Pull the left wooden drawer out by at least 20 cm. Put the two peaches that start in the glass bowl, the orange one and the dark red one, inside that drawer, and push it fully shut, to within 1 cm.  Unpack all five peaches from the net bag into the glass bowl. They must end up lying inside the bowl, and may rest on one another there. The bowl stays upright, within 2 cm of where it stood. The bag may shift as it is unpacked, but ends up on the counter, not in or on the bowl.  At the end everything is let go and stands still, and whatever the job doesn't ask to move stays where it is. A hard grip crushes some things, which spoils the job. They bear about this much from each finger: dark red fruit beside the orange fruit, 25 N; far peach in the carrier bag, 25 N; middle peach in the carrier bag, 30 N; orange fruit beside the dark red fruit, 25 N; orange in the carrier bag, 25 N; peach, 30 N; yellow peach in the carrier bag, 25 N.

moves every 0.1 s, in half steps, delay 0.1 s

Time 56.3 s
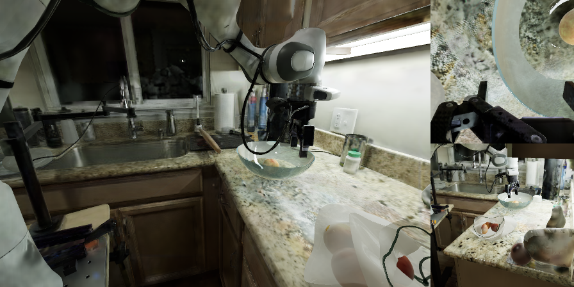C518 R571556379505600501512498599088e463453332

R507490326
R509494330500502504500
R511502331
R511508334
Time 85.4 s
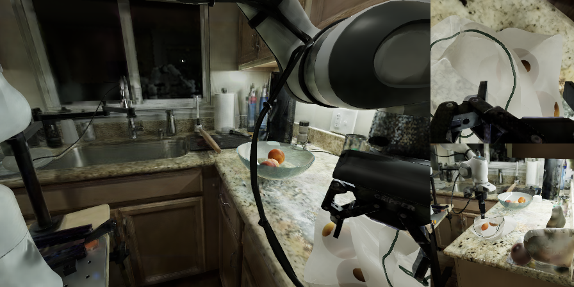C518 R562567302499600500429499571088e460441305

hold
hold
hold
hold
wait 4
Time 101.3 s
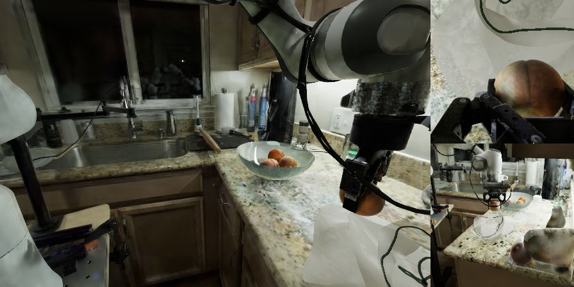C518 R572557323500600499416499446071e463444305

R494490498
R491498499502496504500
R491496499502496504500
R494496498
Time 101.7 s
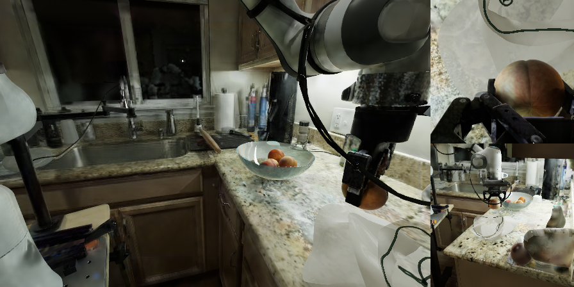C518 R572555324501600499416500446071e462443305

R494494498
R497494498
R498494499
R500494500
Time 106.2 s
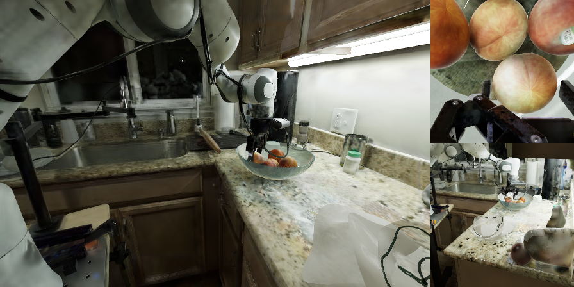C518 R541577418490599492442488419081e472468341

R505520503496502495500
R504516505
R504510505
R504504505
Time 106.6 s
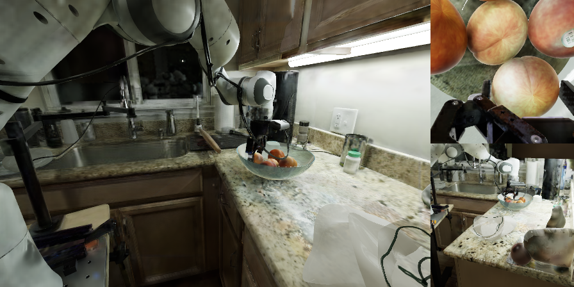C518 R541579418492599489442486420081e472470341

R505500503
R506498502
R504498500
hold
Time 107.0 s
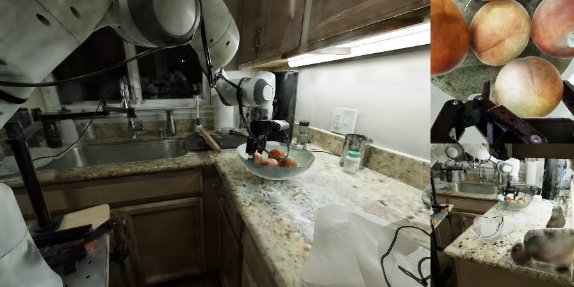C518 R542580418493599489441487420081e472470342

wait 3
R499478502
R501456503
R505406508
R505358510
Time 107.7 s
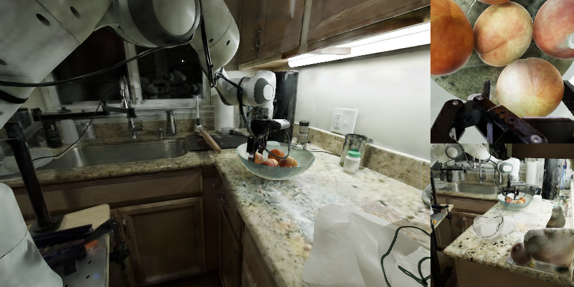C518 R543578419493599490441488420081e471469342

R482328503
R457316494
R417332478498498506500
R389350462497498508500
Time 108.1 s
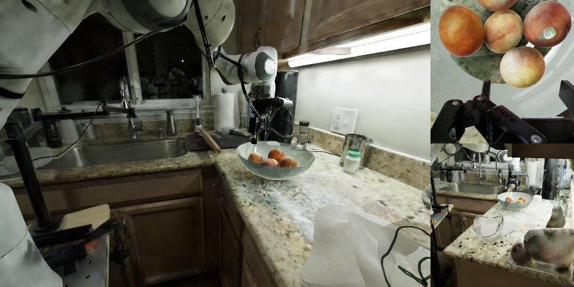C518 R544556421496599491441490420081e468463340

R388388452497498508500
R396418448497500508500
R424454452496500507500
R446478458496502507500
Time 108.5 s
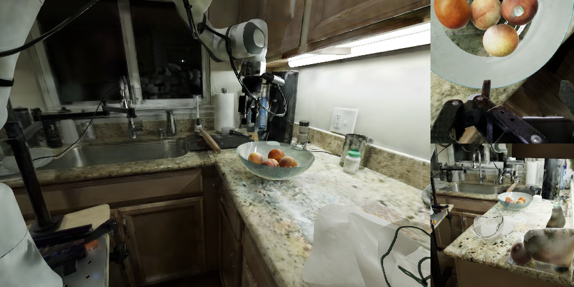C518 R533539420496600491442491419081e459452336

R462494466497502508500
R470500473499502509500
R474498481499502509500
R475494484500502507500
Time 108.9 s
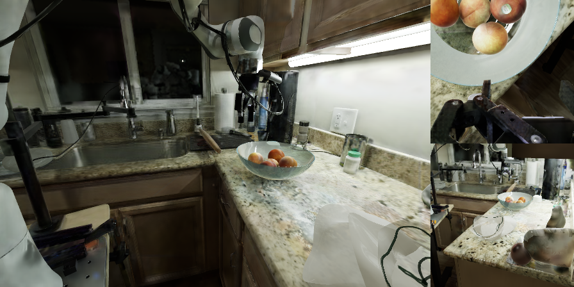C518 R530538417495599490442489419081e457448333

R478490486
R483490489
R489492491
R495496497
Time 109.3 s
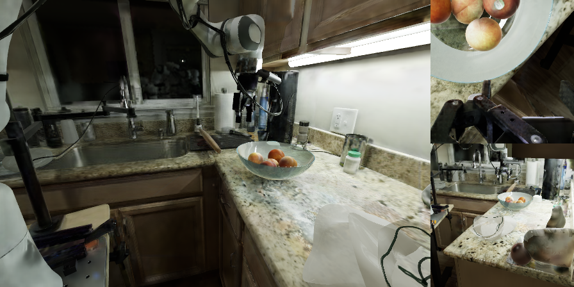C518 R528537415493599490441488420081e456447332

hold
R503504502
R503504502
R505504503
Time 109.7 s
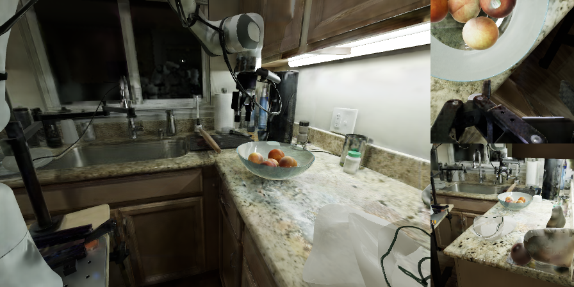C518 R527537414492599490442487420081e455446332

R505502503
R505502503
R505502503
R505502503
R504502505
R504502505
R504502505
R504502505
R504500505
R504500505
R503500502
hold
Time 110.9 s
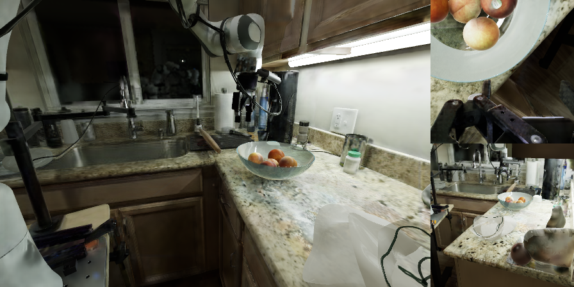C518 R527537415492599490442487420081e456447332

hold
hold
hold
hold
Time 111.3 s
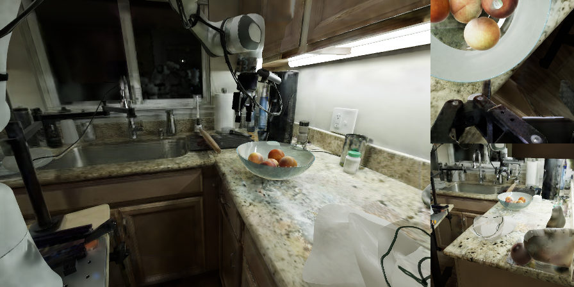C518 R528537415492599490442488420081e456447332

done
